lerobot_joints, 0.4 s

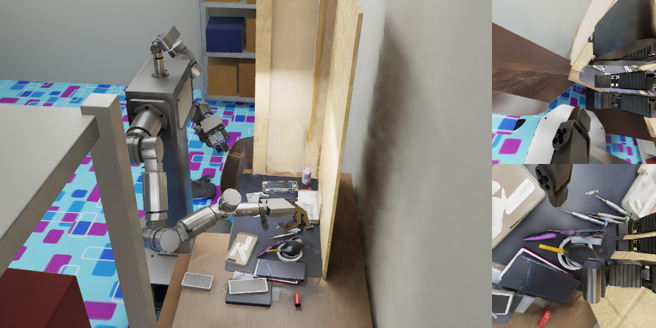R joints -82 57 -139 110 146 26 51, 493 -273 78, -2 -2 -100, -100 3 1, 103, tips -60 -38 150, -93 -155 147, -69 -175 144, -6 -90 64. L joints -35 -51 -94 130 -133 -47 -40, 181 204 111, 22 -2 -98, 71 -68 17, 21, tips -57 92 118, -57 116 114, -34 141 123, -11 105 31. Camera 494 -1623 1291, -8 82 -56, 99 10 0
{"right_j1.pos": -82.2, "right_j2.pos": 56.5, "right_j3.pos": -138.7, "right_j4.pos": 109.8, "right_j5.pos": 145.5, "right_j6.pos": 25.9, "right_j7.pos": 50.9, "right_grip.pos": 83, "right_thumb_x.pos": -59.6, "right_thumb_y.pos": -37.5, "right_thumb_z.pos": 150.1, "right_index_x.pos": -92.7, "right_index_y.pos": -155.0, "right_index_z.pos": 147.3, "right_middle_x.pos": -68.7, "right_middle_y.pos": -175.3, "right_middle_z.pos": 144.2, "right_ring_x.pos": -5.7, "right_ring_y.pos": -90.1, "right_ring_z.pos": 63.7, "left_j1.pos": -35.3, "left_j2.pos": -50.9, "left_j3.pos": -94.2, "left_j4.pos": 130.4, "left_j5.pos": -133.1, "left_j6.pos": -46.9, "left_j7.pos": -39.5, "left_grip.pos": 16, "left_thumb_x.pos": -57.1, "left_thumb_y.pos": 92.2, "left_thumb_z.pos": 118.4, "left_index_x.pos": -57.2, "left_index_y.pos": 116.3, "left_index_z.pos": 114.4, "left_middle_x.pos": -34.1, "left_middle_y.pos": 141.5, "left_middle_z.pos": 123.1, "left_ring_x.pos": -11.3, "left_ring_y.pos": 104.8, "left_ring_z.pos": 31.4}

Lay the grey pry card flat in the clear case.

{"right_j1.pos": -82.3, "right_j2.pos": 55.7, "right_j3.pos": -138.0, "right_j4.pos": 109.5, "right_j5.pos": 145.4, "right_j6.pos": 24.8, "right_j7.pos": 51.4, "right_grip.pos": 84, "right_thumb_x.pos": -59.6, "right_thumb_y.pos": -37.8, "right_thumb_z.pos": 150.1, "right_index_x.pos": -92.6, "right_index_y.pos": -154.9, "right_index_z.pos": 147.3, "right_middle_x.pos": -68.6, "right_middle_y.pos": -175.0, "right_middle_z.pos": 144.2, "right_ring_x.pos": -5.7, "right_ring_y.pos": -90.1, "right_ring_z.pos": 63.9, "left_j1.pos": -35.3, "left_j2.pos": -50.9, "left_j3.pos": -94.2, "left_j4.pos": 130.4, "left_j5.pos": -133.1, "left_j6.pos": -46.9, "left_j7.pos": -39.5, "left_grip.pos": 17, "left_thumb_x.pos": -57.1, "left_thumb_y.pos": 92.7, "left_thumb_z.pos": 117.8, "left_index_x.pos": -56.9, "left_index_y.pos": 115.4, "left_index_z.pos": 113.8, "left_middle_x.pos": -33.9, "left_middle_y.pos": 140.9, "left_middle_z.pos": 122.9, "left_ring_x.pos": -11.3, "left_ring_y.pos": 104.8, "left_ring_z.pos": 31.3}
